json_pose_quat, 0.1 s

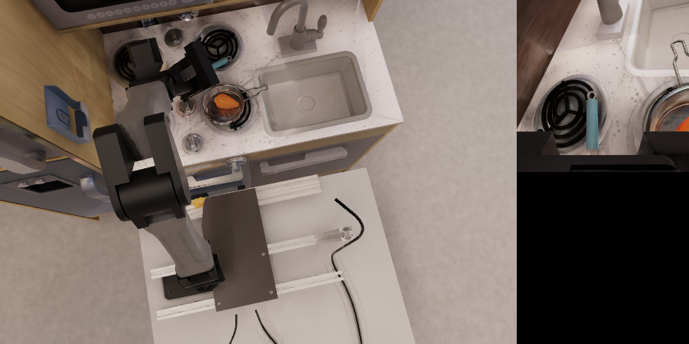R 460 -64 88, 43 -67 -60, -90 -24 -37, 25. Camera 24 -116 901, 21 -4 -98, -20 -98 0
{"arm": {"position": [0.460, -0.064, 0.088], "rotation": [0.113, 0.659, -0.606, 0.431], "gripper": 0.025}}

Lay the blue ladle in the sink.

{"arm": {"position": [0.468, -0.063, 0.090], "rotation": [0.100, 0.655, -0.605, 0.441], "gripper": 0.027}}
